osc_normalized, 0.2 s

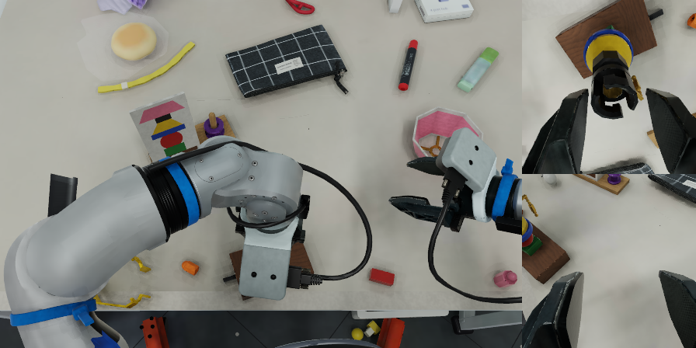R 274 -193 171, 52 64 -57, 78 -63 0, 59. L 235 -3 151, 3 -1 -100, 28 96 0, 42. Camera 76 32 671, 43 -7 -90, -15 -99 0

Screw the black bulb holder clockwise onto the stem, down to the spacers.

[0.000, 0.000, 0.000, 0.000, 0.000, 0.000, -0.42, -0.003, 0.007, 0.003, 0.008, 0.003, 0.573, 0.00]
